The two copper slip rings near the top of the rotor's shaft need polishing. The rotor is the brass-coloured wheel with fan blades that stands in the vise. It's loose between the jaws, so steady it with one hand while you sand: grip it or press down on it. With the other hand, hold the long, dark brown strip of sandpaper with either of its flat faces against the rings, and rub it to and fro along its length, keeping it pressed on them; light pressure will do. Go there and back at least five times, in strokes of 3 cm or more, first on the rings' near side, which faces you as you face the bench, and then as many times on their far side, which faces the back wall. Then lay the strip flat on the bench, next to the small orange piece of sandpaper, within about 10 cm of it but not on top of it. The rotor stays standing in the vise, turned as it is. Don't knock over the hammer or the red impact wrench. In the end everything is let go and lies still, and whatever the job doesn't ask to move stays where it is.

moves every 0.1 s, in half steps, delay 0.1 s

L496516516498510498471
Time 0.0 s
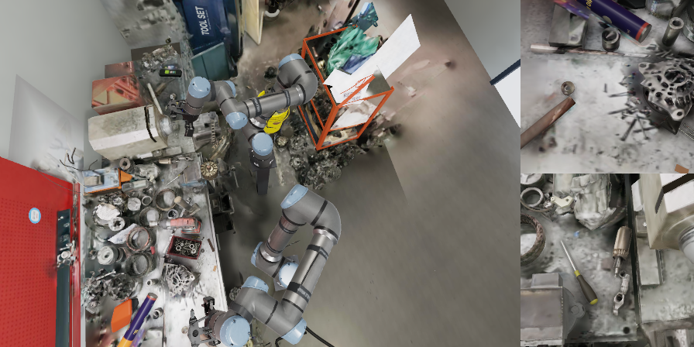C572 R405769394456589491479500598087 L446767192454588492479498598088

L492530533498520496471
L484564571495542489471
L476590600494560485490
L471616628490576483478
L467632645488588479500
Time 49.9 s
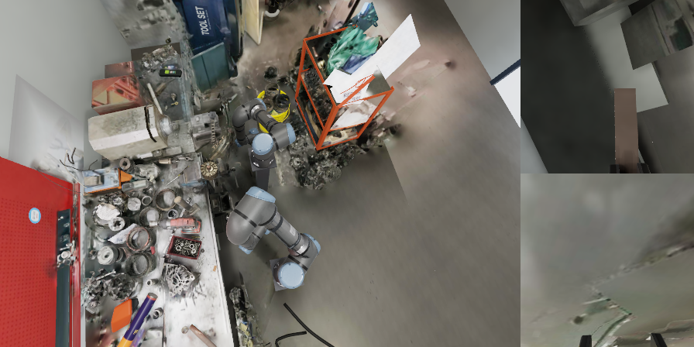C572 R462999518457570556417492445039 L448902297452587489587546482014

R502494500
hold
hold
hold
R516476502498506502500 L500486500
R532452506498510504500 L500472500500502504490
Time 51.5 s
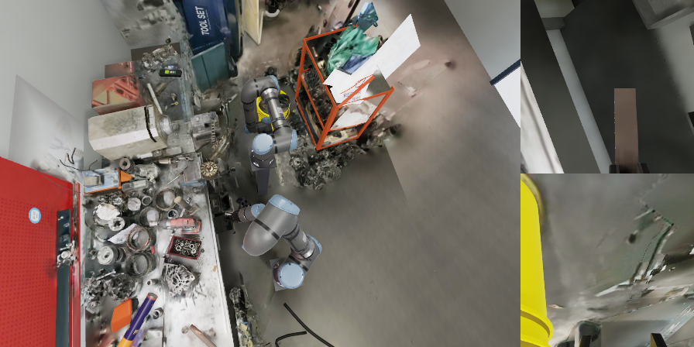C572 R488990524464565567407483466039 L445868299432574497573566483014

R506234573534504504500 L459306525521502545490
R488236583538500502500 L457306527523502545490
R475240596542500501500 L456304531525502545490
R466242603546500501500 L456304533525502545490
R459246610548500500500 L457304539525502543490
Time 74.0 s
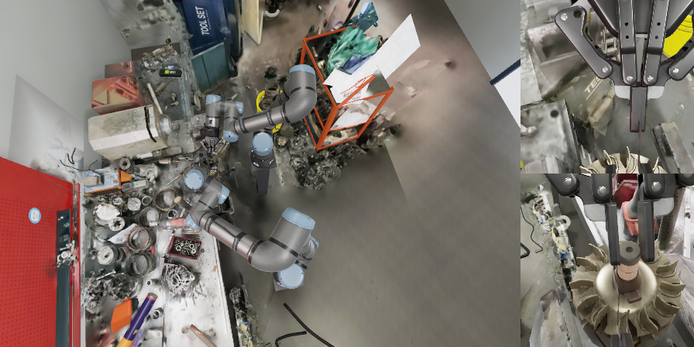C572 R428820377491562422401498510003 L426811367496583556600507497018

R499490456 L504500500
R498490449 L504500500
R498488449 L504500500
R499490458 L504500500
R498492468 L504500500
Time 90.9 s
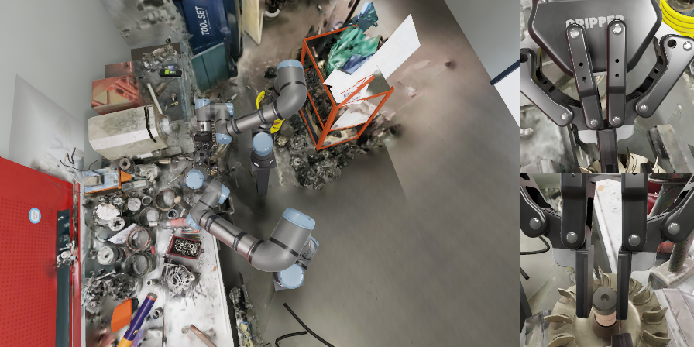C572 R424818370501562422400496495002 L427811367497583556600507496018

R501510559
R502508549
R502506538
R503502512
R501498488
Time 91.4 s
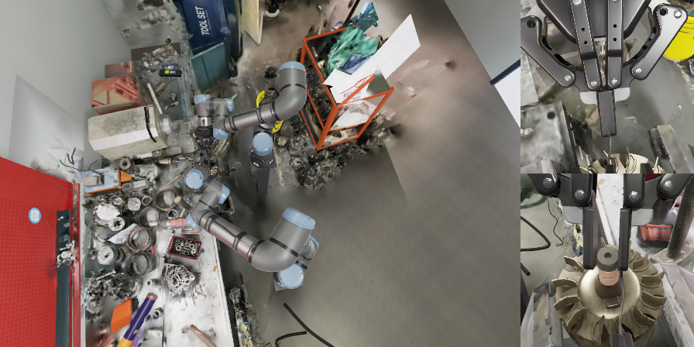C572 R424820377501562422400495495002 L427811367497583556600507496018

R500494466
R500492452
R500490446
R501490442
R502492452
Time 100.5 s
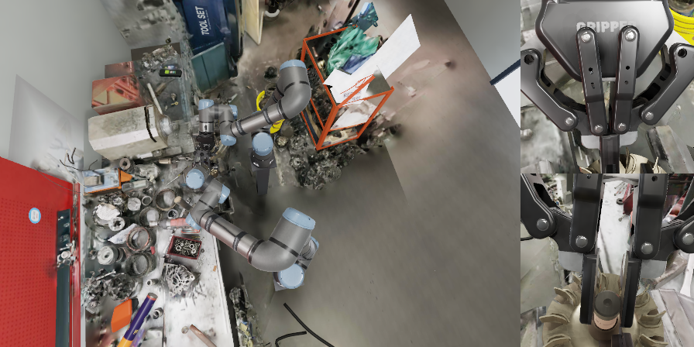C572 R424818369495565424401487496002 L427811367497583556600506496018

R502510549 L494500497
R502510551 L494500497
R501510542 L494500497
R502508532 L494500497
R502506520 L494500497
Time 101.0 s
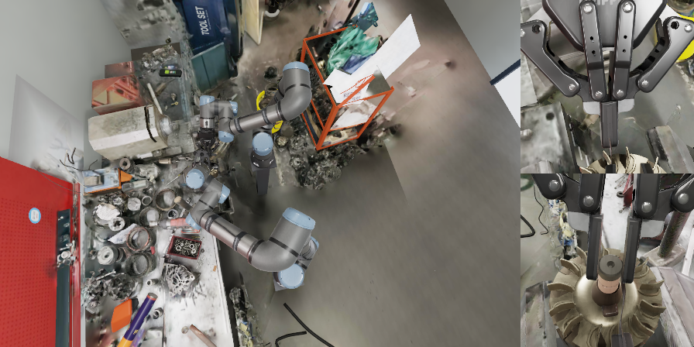C572 R424819376495565424401487496002 L427811367497583556600506496018

R501504512 L494500497
R501502506 L496500498
L496500498
L494500497
L494500497
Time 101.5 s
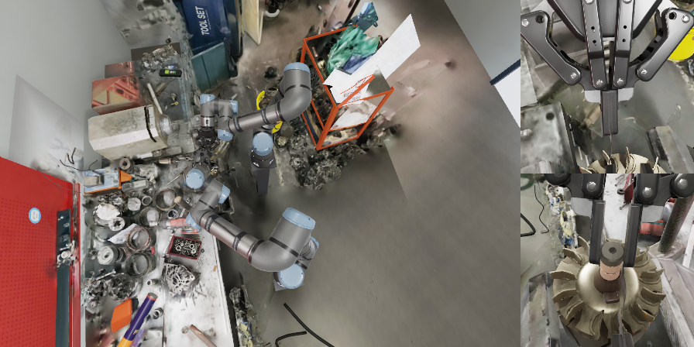C572 R424820378495565424401487496003 L427811367497583556600506496018

L494500497
L494500497
L494500497
L494500497
L494500497
L496500498
L496500498
R499498488 L496500500
R499496476 L496500502
R498494462 L496500502
R499492454 L496500502
R500492448 L496500500
R500492448 L496500500
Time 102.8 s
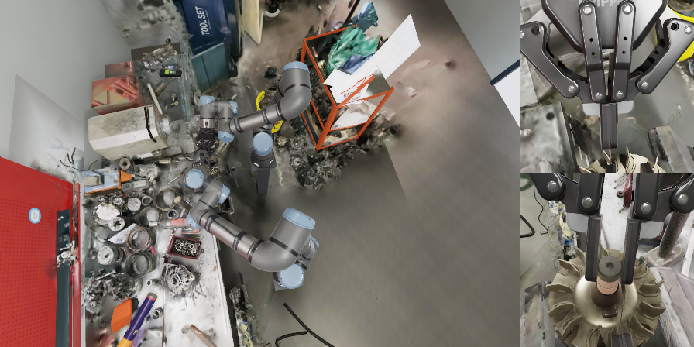C572 R424819374495565424401487496002 L427811368497583556600506496018

R501492456 L496500500
R502494464 L496500500
R501498490
R502504514
R502508534
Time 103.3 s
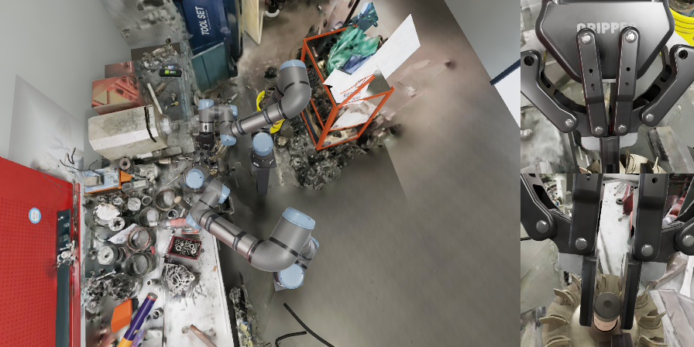C572 R424818369495565424401487496002 L427811368497583556600506496018

R502510549 L496500500
R502512555 L496500498
R501512557 L496500498
R500500500 L500500500
hold
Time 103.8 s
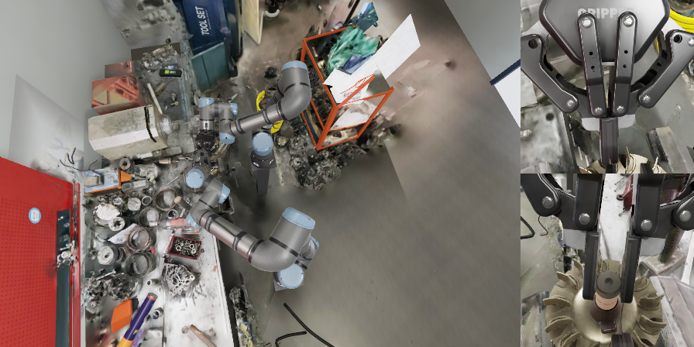C572 R424819373495565424401487496002 L427811368497583556600506496018

R499498488
R499498488
R501498492
R500500496
hold
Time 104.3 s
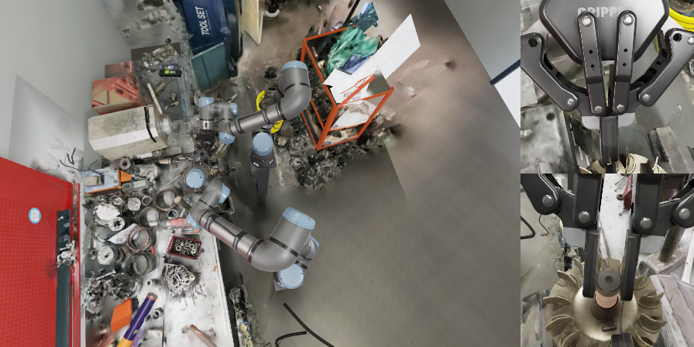C572 R424819373495565424401487496002 L427811368497583556600507496018

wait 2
R500500502
R501502506
R500502514
R501504522
R501504526
R501506528
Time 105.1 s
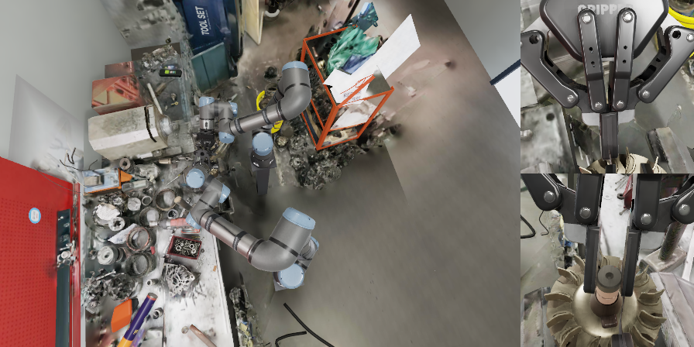C572 R424819374495565424401487496002 L427811368497583556600507496018

R499504524
R500504520
R500502514
R499502510
R499502506
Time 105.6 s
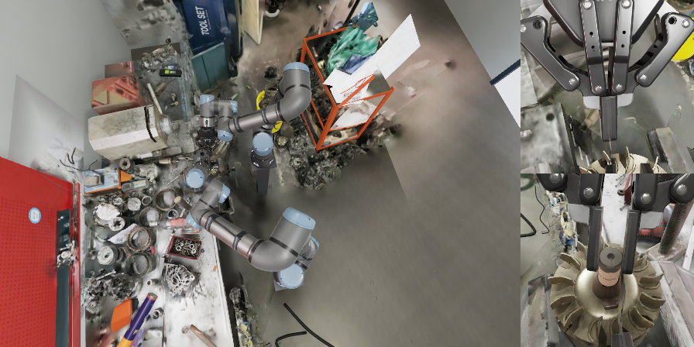C572 R424820377495565424401487496002 L427811368497583556600507496018

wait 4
L496500496
R500500500 L493500493
L493500493
L493500493
R501498492 L493500493
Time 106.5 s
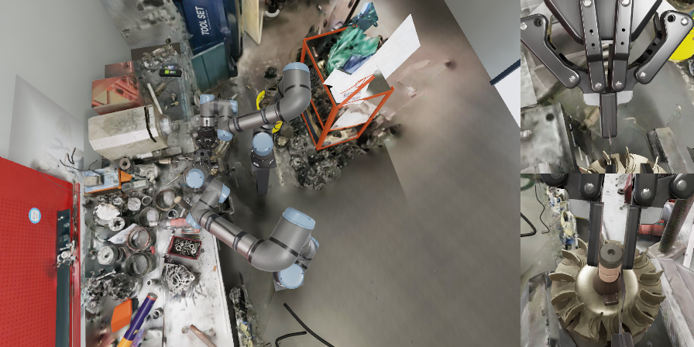C572 R424820378495565424401487496002 L427811368497583556600507496018

R500496486 L495500493
R499494476 L495500493
R500492466 L495500495
R500492462 L495500495
R501492458 L495500495
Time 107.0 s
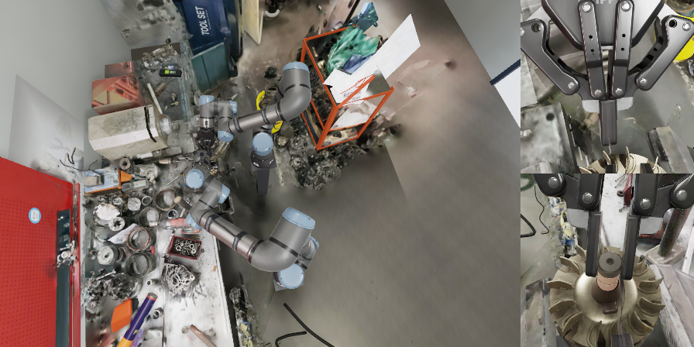C572 R424819375495565424401487496002 L427811368497583556600506496018

R501492460 L495500495
R500494462 L495500495
R499494470 L496500496
R501496478 L496500496
R501500494 L496500496
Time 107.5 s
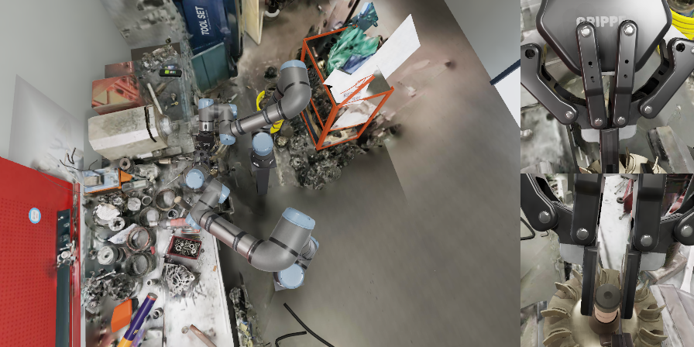C572 R424818370495565424401487496002 L427811368497583556600506496018

R501502508 L496500496
R501504522 L496500496
R502506534 L496500496
R501508540 L496500496
R503510545 L496500496
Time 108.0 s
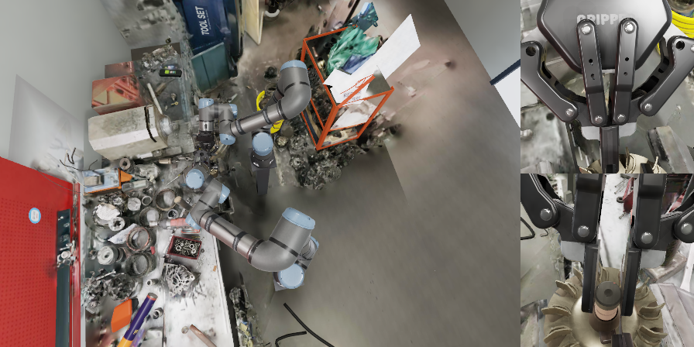C572 R424819371495565424401487496002 L427811368497583556600506496018

R503510545 L496500496
R503510543 L495500495
R502508534 L495500495
R501506526 L495500495
R501502508 L495500495
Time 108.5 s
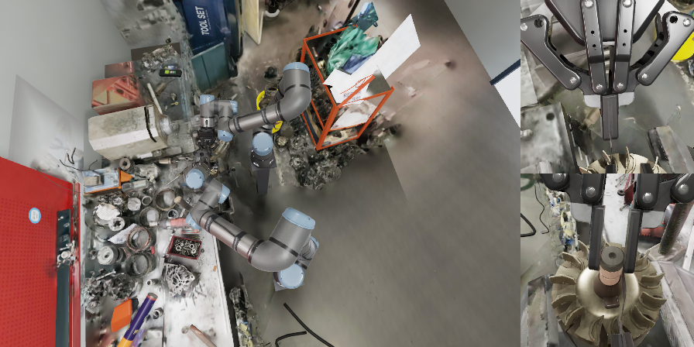C572 R424820377495565424401487496003 L427811368497583556600506496018

R501498492 L496500496
R499496478 L496500496
R500492466 L496500496
R501492458 L496500496
R501492454 L495500495
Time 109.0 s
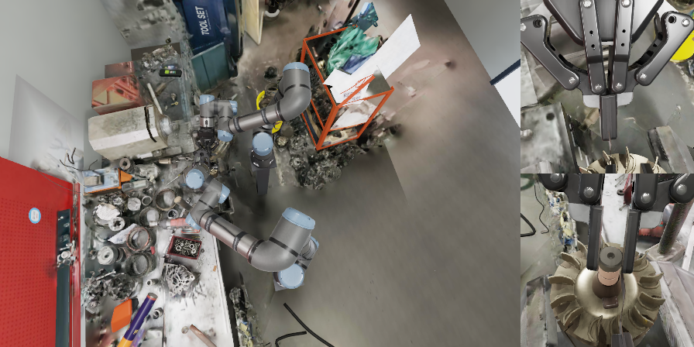C572 R424820376495565424401487496002 L427811367497583556600506496018

R501492454 L495500495
R501492456 L495500495
R500494466 L496500498
R501496474 L496500498
R501498490 L496500498
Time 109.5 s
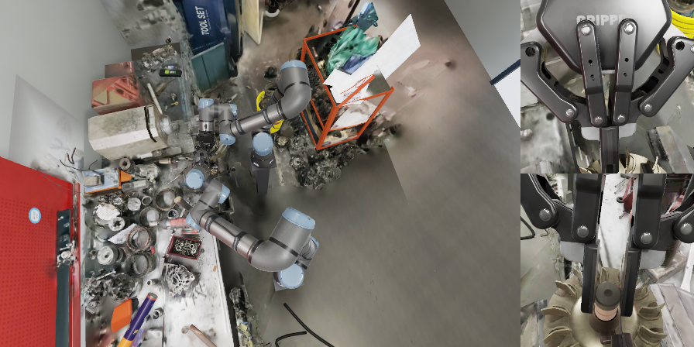C572 R424818370495565424401487496002 L427811367497583556600506496018

R501502506 L496500498
R502504520 L496500498
R502506530 L496500498
R502506538 L495500495
R501508540 L495500495
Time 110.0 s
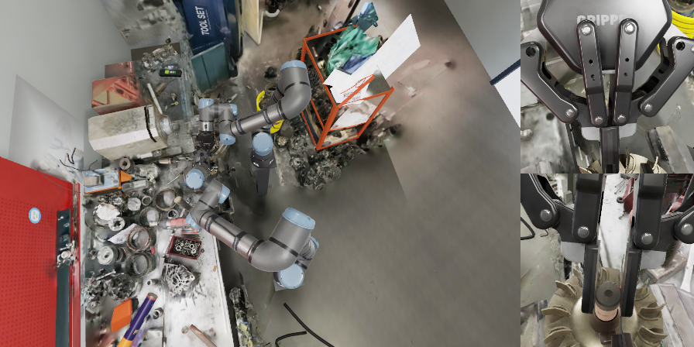C572 R424819371495565424401487496002 L427811367497583556600506496018

R501508540 L495500495
R502508538 L495500495
R502506530 L495500495
R501504524 L495500495
R500504514 L495500495
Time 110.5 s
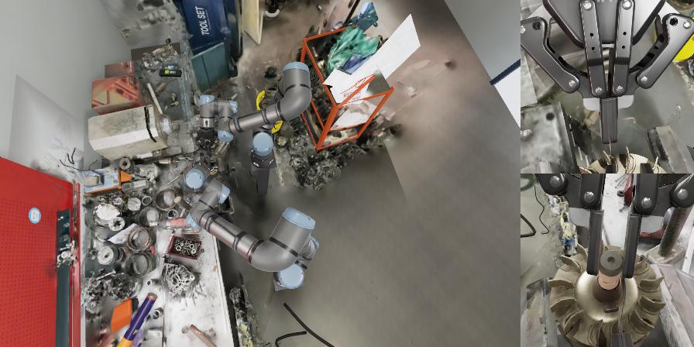C572 R424820376495565424401487496003 L427811368497583556600506496018

R501502508 L495500495
R502502504 L495500495
L495500495
L495500495
L495500495
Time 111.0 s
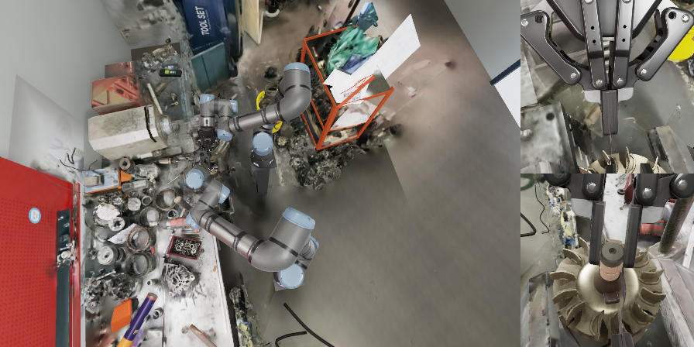C572 R424820378495565424401487496003 L427811368497583556600506496018

L495500495
L495500495
L495500495
L495500495
L495500495
L495500495
L495500495
R499498492 L495500495
R500498484 L495500495
R499496474 L495500495
R500494466 L496500498
R501492460 L496500498
R501492458 L496500498
R501492460 L496500498
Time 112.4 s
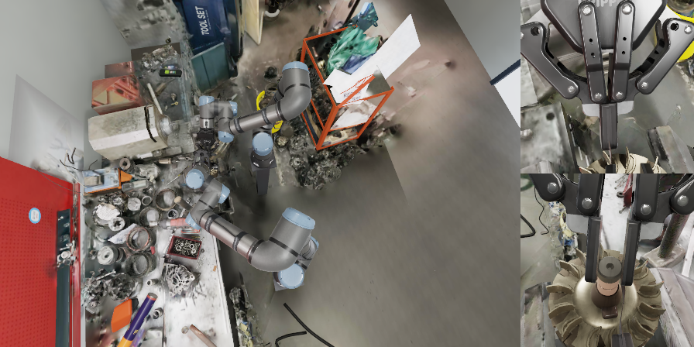C572 R424819374495565424401487496002 L427811367497583556600506496018

R500494462 L496500498
R501494470 L494500497
R501496476 L496500498
R501498494 L496500498
R501502508 L496500498
